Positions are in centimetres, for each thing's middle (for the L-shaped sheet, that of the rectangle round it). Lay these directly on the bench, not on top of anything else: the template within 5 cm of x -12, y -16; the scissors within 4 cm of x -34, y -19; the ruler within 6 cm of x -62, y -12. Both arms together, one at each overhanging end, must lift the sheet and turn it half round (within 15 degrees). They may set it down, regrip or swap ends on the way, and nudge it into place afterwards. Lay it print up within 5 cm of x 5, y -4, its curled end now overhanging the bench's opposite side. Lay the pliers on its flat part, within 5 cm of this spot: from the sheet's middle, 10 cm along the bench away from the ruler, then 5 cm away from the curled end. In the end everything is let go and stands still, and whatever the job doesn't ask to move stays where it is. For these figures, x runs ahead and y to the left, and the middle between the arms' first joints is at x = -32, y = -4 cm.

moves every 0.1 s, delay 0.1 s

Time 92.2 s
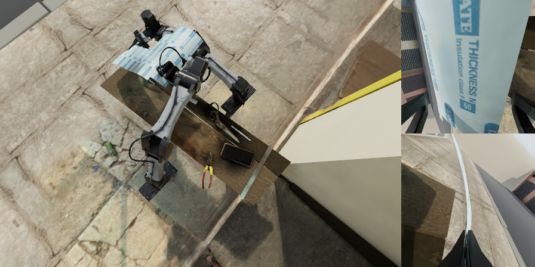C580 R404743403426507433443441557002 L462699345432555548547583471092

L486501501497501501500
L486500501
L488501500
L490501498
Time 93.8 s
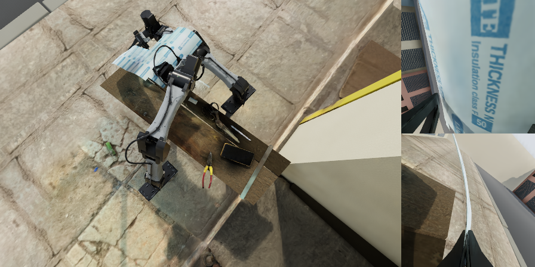C580 R403743403426507433443442558002 L456698346431554548545584470068

L503506501498501498494
L503506500498501498494
L503505500498501498504
L503505501
L504505501
L503505501
L503505501
L503505501
L503505501
L503505501
L503505501
L503504501
L503504501
L503505501
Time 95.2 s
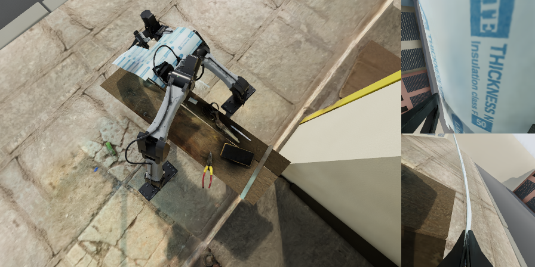C580 R403743403426507433443442558002 L456697346431554548545584470068

L503505501
L503505501
R499497505501502501500 L497503502499503499500
R497494511501505501500 L492501502499505499500
R495488520501510502500 L478498501499511500500
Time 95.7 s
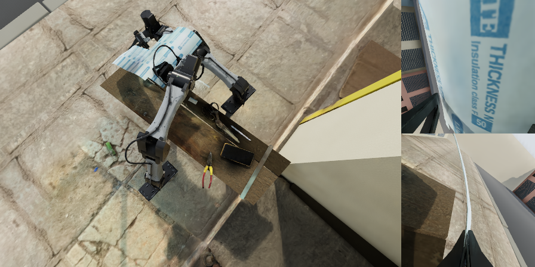C580 R404743405425507435444441559002 L455698347432554549545584470068

R494482528502514503500 L467494500498515501500
R494479529502517502500 L459492496498518502500
R495472530503518504500 L457491494498520504500
R498466529505520506500 L458492492500521507500
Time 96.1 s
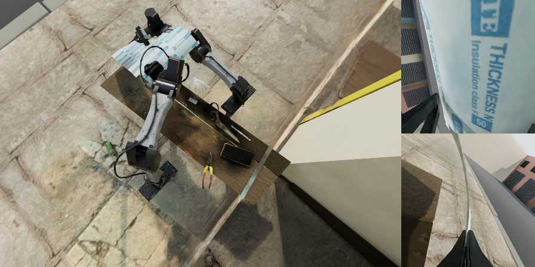C580 R403744415413507451456441568003 L442698348444554562540584463068

R500462527506520507500 L459493490501521508500
R503463523508520506500 L461497488501520508500
R504467519508520506500 L462502487501520508500
R507472515509520506500 L464509486502519508500
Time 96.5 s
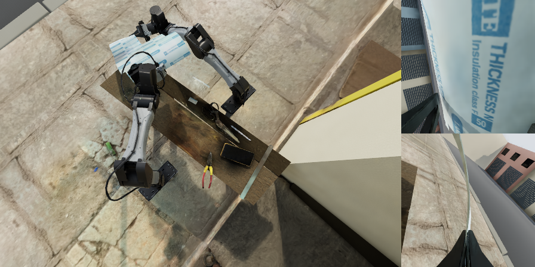C580 R405739423405507468471437572003 L430696347457550575531586460068

R510476511510520506500 L466514485502519509500
R513480506510519505500 L467518484503518508500
R514481503511519505500 L468521483503517508500
R516483498512518504500 L470524482504517507500
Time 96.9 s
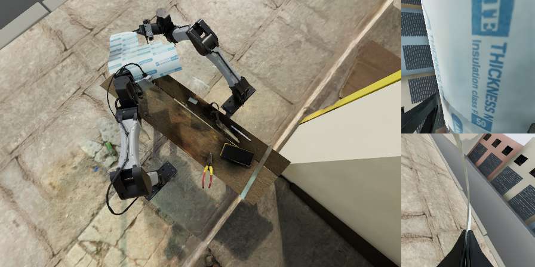C580 R412736427400505493492430571002 L418702344477542588518591462068

R518487494512518504500 L472528482504516507500
R519490489512516501500 L474531481504515507500
R519495486512514498500 L475535482504515507500
R522501484512513495500 L476541484504515507500
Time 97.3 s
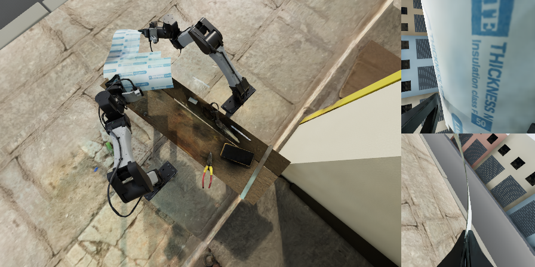C580 R419735425401505509502424565002 L410708340493533594511594468068

R523505481511512494500 L478544484505515508500
R514505483509507495500 L486535488502509509500
R514508481508506495500 L488535488502509511500
R519508479509507494500 L486538488504509512500
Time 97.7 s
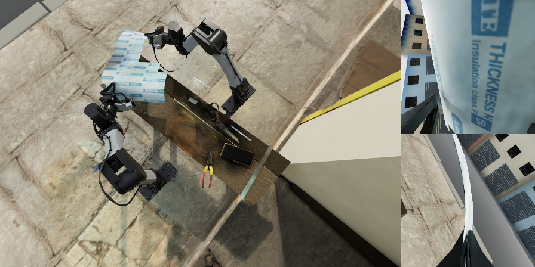C580 R428738421403510522505419559003 L404719336510524596508596475068

R517508481509506494500 L488536489503508512500
R516513477508505493500 L490540489504508512500
R518513475508505493500 L489542489506508515500
R518513476507504492500 L490541490506507515500
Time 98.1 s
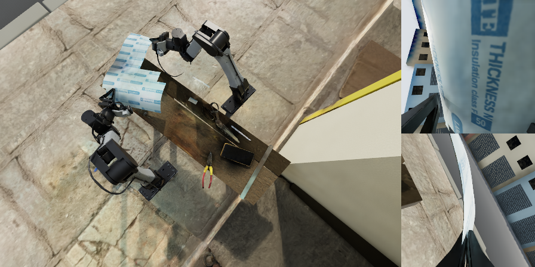C580 R435741416406514531505416554004 L401728333521518596508598480068

R518518474506503491500 L492543489506506515500
R518517473506503492500 L492543490507506516500
R516517474505502492504 L492540492507505516500
R514519475504502492500 L491541493508504516500
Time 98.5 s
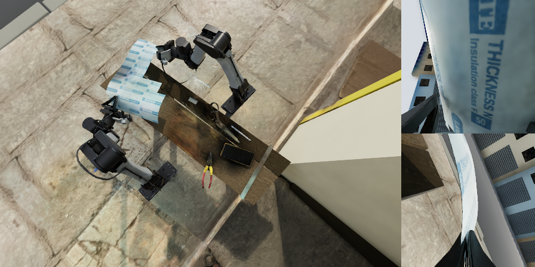C580 R443750407410524537498414552006 L400743328534513593512598483068

R513516477505501493500 L490539497510503517500
R511513481505501494500 L490533499509502517500
R509516482503500494504 L492533501508500517500
R506516484502500495500 L490529503510498519500
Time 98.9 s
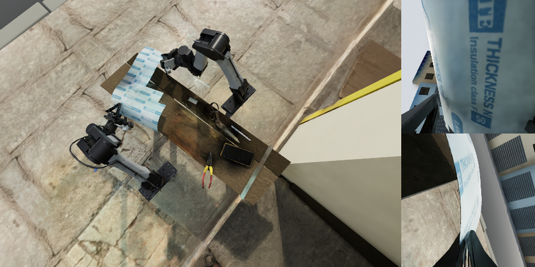C580 R448756402414530540493413549007 L399754325542507591512598486068

R505516486502499495500 L490527504509497518500
R503518489500499496500 L491525505507496517500
R501519491499498496500 L490522507507494518500
R500520491499498497500 L489521508508493519500
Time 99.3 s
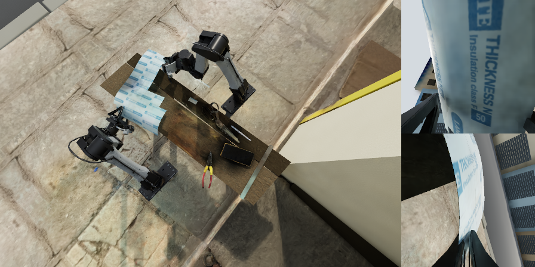C580 R449760400415534541489413548008 L400761324546505589514598487069

R500519491498498497500 L489519508508492519500
R500516492498498498504 L489513509508492519500
R499514493498497498500 L488511510508491520500
R499515493498497498500 L488511510508491520500
